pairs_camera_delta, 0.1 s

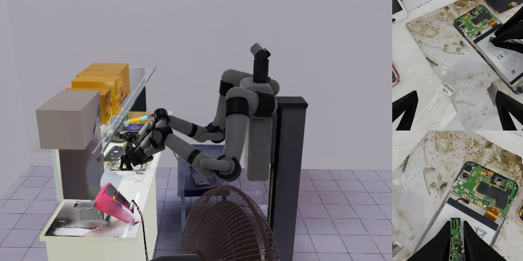R -306 137 1892, -57 82 -3, -47 -29 83, 14. L -271 141 1769, -56 50 66, 62 -27 74, 83. Base. Camera 810, 0 -94 -34

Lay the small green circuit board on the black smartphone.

R: position x=+0 y=+1 z=-1 rotation rx=+0.1 ry=-0.2 rz=+0.0 grip=-14 | L: position x=+0 y=+0 z=+0 rotation rx=-0.1 ry=+0.0 rz=-0.1 grip=+1 | base forward=+0 left=+0 turn_left=+0.0
